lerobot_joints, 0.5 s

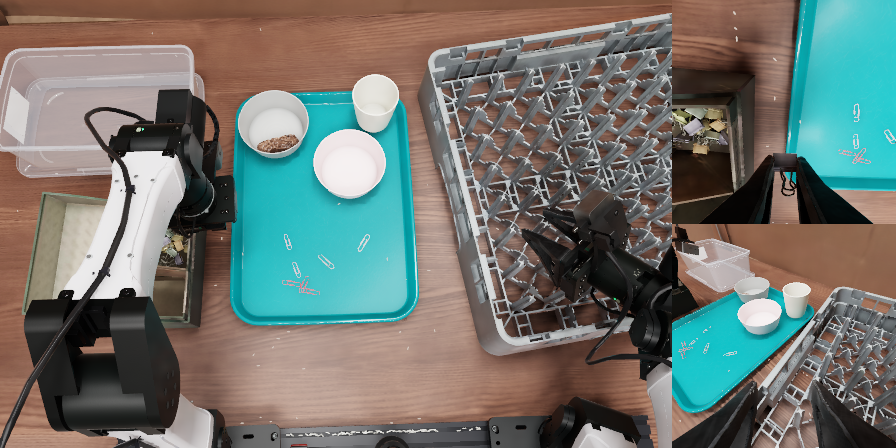R joints -21 53 30 -22 -55 -37, 272 -206 204, 69 60 -40, 65 -76 -2, 39. L joints -1 102 77 -65 2 -5, 322 242 116, -1 -4 -100, 7 -100 4, 17. Camera 61 61 906, 30 0 -95, -3 -100 -1
{"right_j1.pos": -21.2, "right_j2.pos": 53.3, "right_j3.pos": 30.1, "right_j4.pos": -21.5, "right_j5.pos": -54.8, "right_j6.pos": -36.8, "right_grip.pos": 42, "left_j1.pos": -1.4, "left_j2.pos": 102.0, "left_j3.pos": 76.7, "left_j4.pos": -64.9, "left_j5.pos": 1.6, "left_j6.pos": -4.9, "left_grip.pos": 18}

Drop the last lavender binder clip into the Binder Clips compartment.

{"right_j1.pos": -21.2, "right_j2.pos": 53.3, "right_j3.pos": 30.1, "right_j4.pos": -21.5, "right_j5.pos": -54.8, "right_j6.pos": -36.8, "right_grip.pos": 43, "left_j1.pos": 8.8, "left_j2.pos": 100.0, "left_j3.pos": 75.1, "left_j4.pos": -65.2, "left_j5.pos": 0.1, "left_j6.pos": 13.8, "left_grip.pos": 14}
